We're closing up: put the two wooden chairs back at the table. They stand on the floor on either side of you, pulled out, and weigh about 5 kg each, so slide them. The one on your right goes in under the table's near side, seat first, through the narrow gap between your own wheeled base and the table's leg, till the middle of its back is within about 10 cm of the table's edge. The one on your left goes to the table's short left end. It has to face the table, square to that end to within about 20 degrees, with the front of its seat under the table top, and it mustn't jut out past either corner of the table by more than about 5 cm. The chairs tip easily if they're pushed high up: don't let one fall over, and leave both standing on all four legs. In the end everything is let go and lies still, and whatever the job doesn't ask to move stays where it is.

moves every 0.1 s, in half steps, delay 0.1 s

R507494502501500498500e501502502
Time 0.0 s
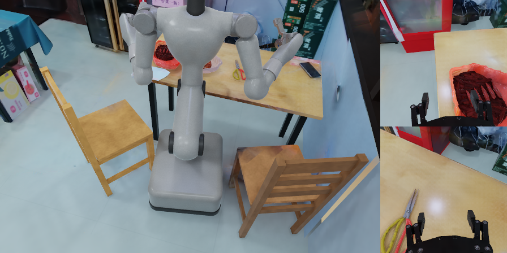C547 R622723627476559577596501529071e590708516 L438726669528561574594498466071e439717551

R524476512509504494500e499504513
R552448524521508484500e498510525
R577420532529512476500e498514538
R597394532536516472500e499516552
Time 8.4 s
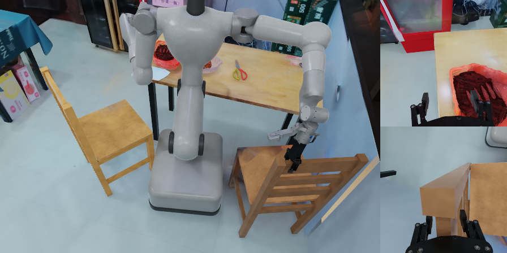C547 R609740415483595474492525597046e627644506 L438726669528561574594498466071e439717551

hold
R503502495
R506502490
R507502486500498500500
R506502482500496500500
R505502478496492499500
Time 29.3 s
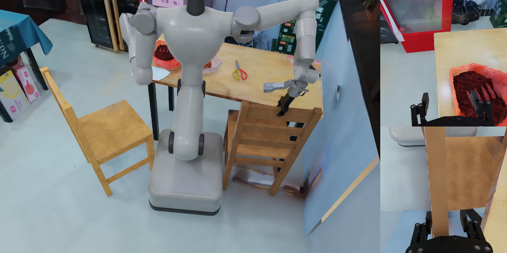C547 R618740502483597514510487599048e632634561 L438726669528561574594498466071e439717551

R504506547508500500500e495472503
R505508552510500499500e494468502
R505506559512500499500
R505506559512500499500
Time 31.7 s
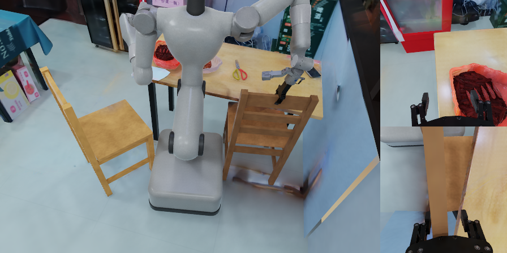C547 R620741525483598514511488599050e623620572 L438726669528561574594498466071e439717551

R502504539508500500500
R502504539510500499500
R502502541510500499500
R503502543510500499500
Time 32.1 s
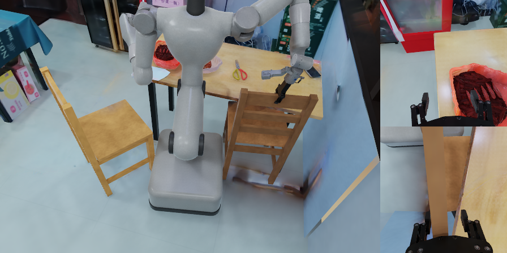C547 R620741526483598514511488599050e622619573 L438726669528561574594498466071e439717551

R503502543508500500500
R502502539508500500500
R501502535510500499500
R502502532510500499500
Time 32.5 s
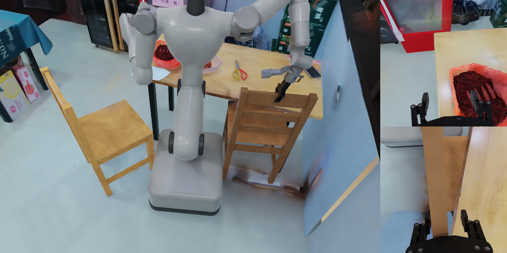C547 R620741528483598514511488599050e621619574 L438726669528561574594498466071e439717551

R502502531508500500500
R502502531508500500500
R501502529508500500500
R501502529508500500500
R501502529508500500500
R501502529508500500500
R501498518508500500522
R500492506508500500522
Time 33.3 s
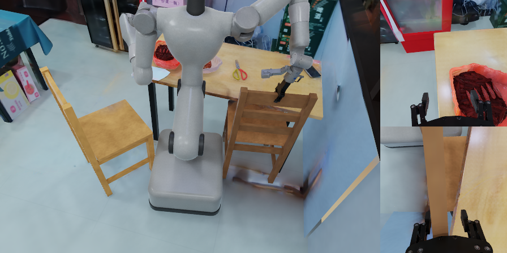C547 R620741529483597515511487599053e621618574 L438726669528561574594498466071e439717551

R500454500506500498513
R501418496
R503398497
R504394501
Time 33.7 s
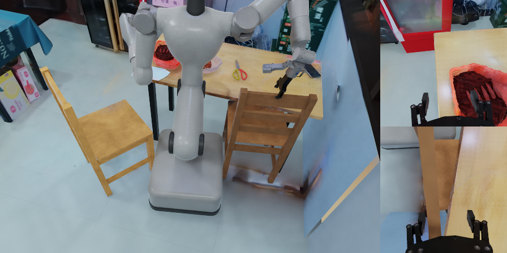C547 R620729529482597518511483598070e618615577 L438726669528561574594498466071e439717551

R505438503e467454507
R505482503e487470491
R500498508
hold
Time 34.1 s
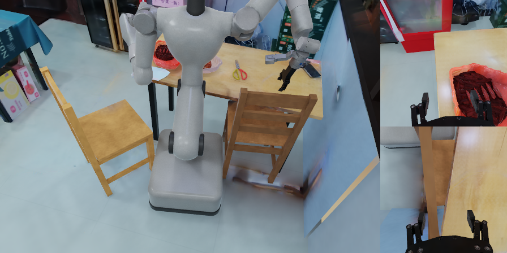C547 R620719529483597518511484598070e612609580 L438726669528561574594498466071e439717550

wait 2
Le499500498
L499504498502500501500e498500492
L498510499505500503500e498500484
L497516497505502505500e496498476
L497520495508502506500e494498470
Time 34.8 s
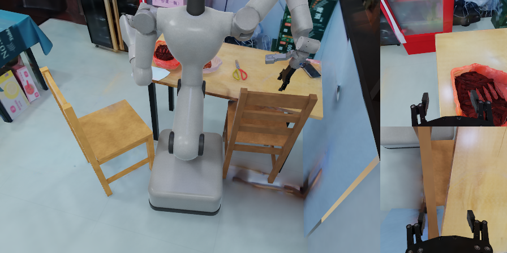C547 R620719529483597518511484598070e612608580 L437726669527559576594500466071e439716548

L496524491510498506500e494496460
L495524489509498504500e494494454
L493522487513496503500e491492451
L487518489517492502500e492488444
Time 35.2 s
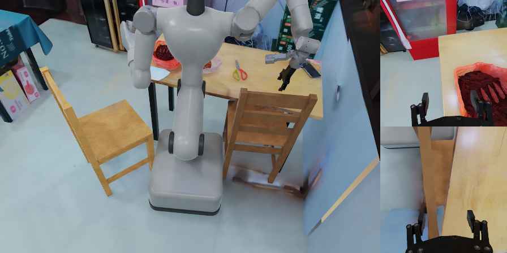C547 R620719529483597518511484598070e612608580 L436729668524552582594506468071e438715540

L485522481516490500500e491484440
L477516477517484495500e490480437
L468514471516478492500e491476434
L457514464516474490500e491472434
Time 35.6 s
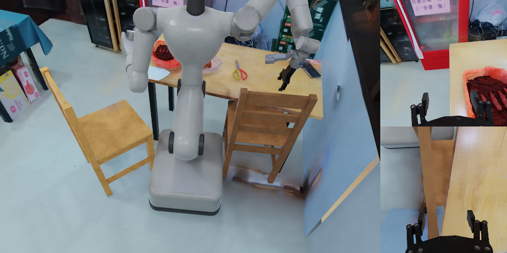C547 R620719529483597518511484598070e612608580 L431731665516539591598508479071e436712528

L443514455517468487500e488468433
L427518443514462484500e488462431
L413524428512456482500e488458433
L398530411509448481500e491454434
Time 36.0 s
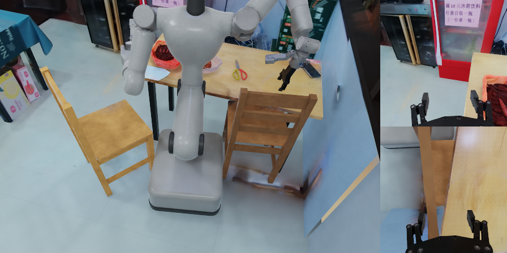C547 R620719529483597518511484598070e612608580 L417731656494524597600498507071e434705515

L387540391505442478500e490450437
L379550371500438477500e489446441
L377558348496436478500e490442445
L381564324492432479500e491440449
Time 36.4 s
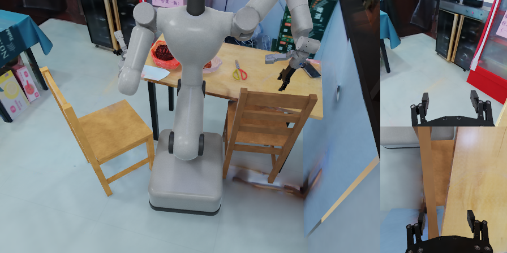C547 R620719529483597518511484598070e612608580 L392738632455524586585481549071e432695502

L389566306489430480500e492440453
L405566289487428481500e491440459
L424562276483428484500e492440463
L446554270481432484500e493440467
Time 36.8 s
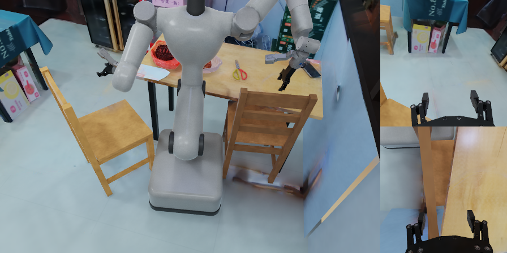C547 R620719529483597518511484598070e612608580 L369751591422538549543475587071e430683493

L464542270482434486500e494442470
L483530277480436489500e494446477
L501520291481440491500e493450481
L515508312481446492500e494454485
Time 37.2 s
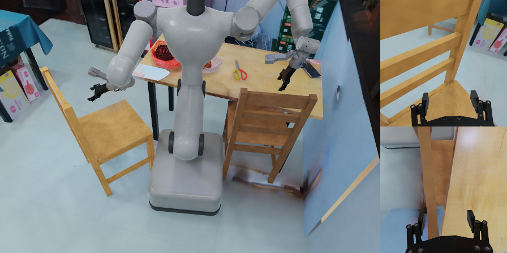C547 R620719529483597518511484598070e612608580 L362760543413550501493485599071e429672487

L523500335481454492500e496460486
L526494363486462495500e497464490
L525492392489468497500e498472492
L521494422491478496500e497482497
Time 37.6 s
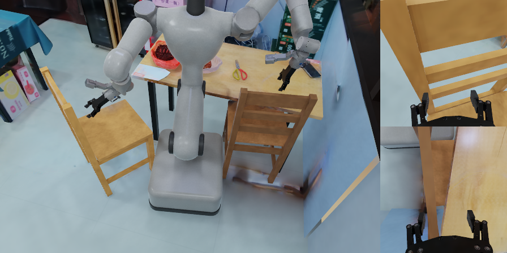C547 R620719529483597518511484598070e612608580 L367760511421552468460497592071e428665485

L512494458496488499500e498488499
L504498482e500496500
L501500496
hold
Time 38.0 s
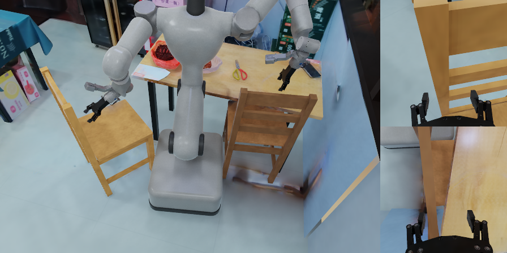C547 R620719529483597518511484598070e612608580 L369759503424552460453500588071e428663484

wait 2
L490504484495488505500
L478506471492476508500
L465508476496480509500e528548505
L459506478498488507500e541540499
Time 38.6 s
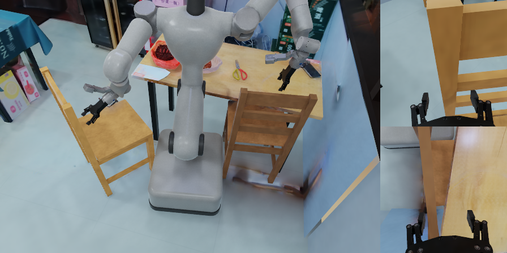C547 R620719529483597518511484598070e612608580 L367760499427547451445501583071e428667486

L482504480499492502500
L482504486
L477506483e516508498
L475504482e516510500
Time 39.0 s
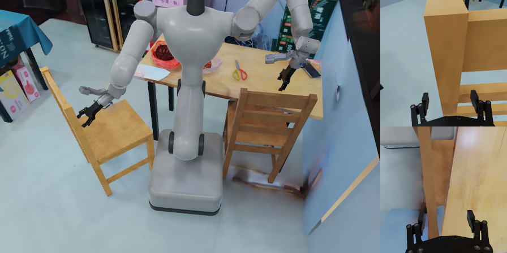C547 R620719529483597518511484598070e612608580 L361761495428546448442501581071e433671486

L489502488
L489502490
L489504490
L487502491
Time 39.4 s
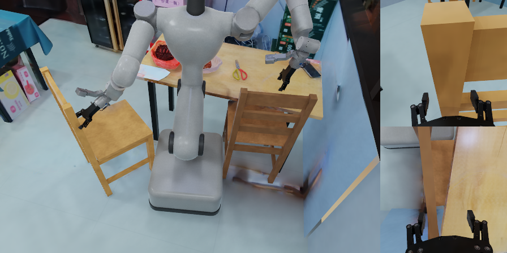C547 R620719529483597518511484598070e612608580 L358761492428546447441501581071e435672485

L488502495
L488502495
L488502495
L488502493
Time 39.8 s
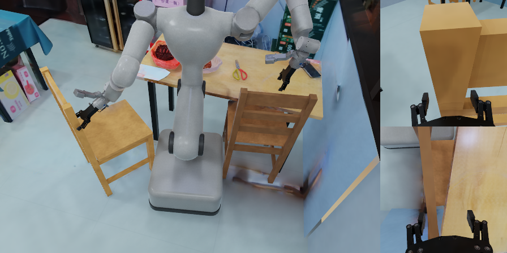C547 R620719529483597518511484598070e612608580 L356762491428546447441501581071e434672486

L493500496
L496500499501500502460
L499500502501500502460
L498500501500500500460
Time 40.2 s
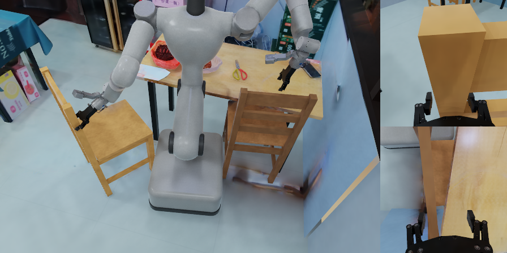C547 R620719529483597518511484598070e612608580 L355762490428545447441501581050e434673486

L500500500500500500460
L500500500500500500465
L501500502500500500465
L501500502500500500465
